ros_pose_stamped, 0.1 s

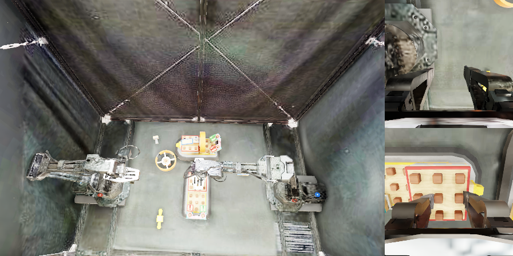R 40 3 122, -1 -1 -100, 100 -2 -1, 45. L -2 334 200, 0 -1 -100, 0 -100 1, 46. Camera -219 19 1228, 44 2 -90, 3 -100 0
right_pose: {position: {x: 0.0403, y: 0.0033, z: 0.1220}, orientation: {x: -0.715, y: -0.699, z: 0.008, w: 0.001}}
right_gripper: {position: 0.0451}
left_pose: {position: {x: -0.0016, y: 0.3339, z: 0.2002}, orientation: {x: 1.000, y: -0.002, z: -0.001, w: 0.005}}
left_gripper: {position: 0.0455}

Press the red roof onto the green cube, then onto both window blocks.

right_pose: {position: {x: 0.0386, y: -0.0073, z: 0.0920}, orientation: {x: -0.714, y: -0.699, z: 0.031, w: -0.020}}
right_gripper: {position: 0.0000}
left_pose: {position: {x: -0.0016, y: 0.3338, z: 0.2002}, orientation: {x: 1.000, y: -0.002, z: -0.001, w: 0.005}}
left_gripper: {position: 0.0459}
